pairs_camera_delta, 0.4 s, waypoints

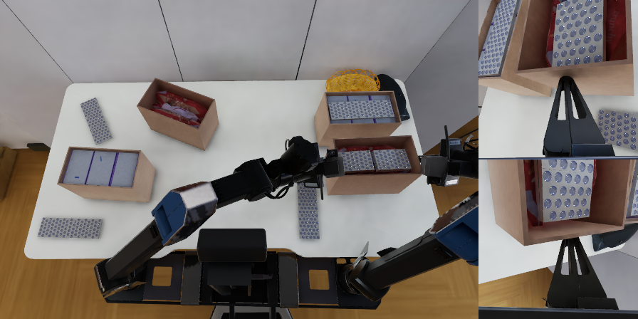R 452 -2 739, -39 -12 91, -2 -99 -14, 0. L 232 2 756, 81 -17 56, 16 98 7, 0. Camera 861, -2 -38 -92

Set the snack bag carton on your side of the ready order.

R: position x=-5 y=-18 z=+48 rotation rx=-1.0 ry=-2.4 rz=+0.1 | L: position x=+12 y=-17 z=+35 rotation rx=+1.2 ry=+1.7 rz=-1.5
